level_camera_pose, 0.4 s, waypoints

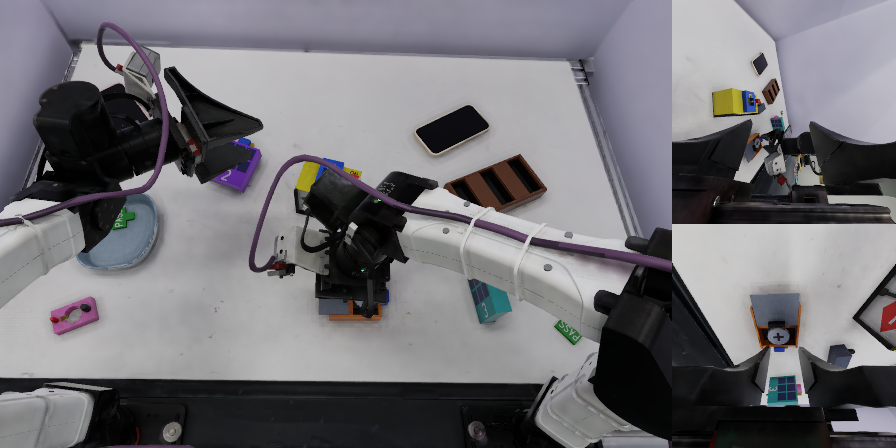R 64 635 213, -18 98 1, 2 -1 100, 48. L -109 471 358, 80 16 58, 31 -93 -17, 95. Camera 698, 3 90 44, 100 -3 0
R516659303482598501502499600048 L473618339580516558531407483095

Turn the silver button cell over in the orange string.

R517663301483598500500500600048
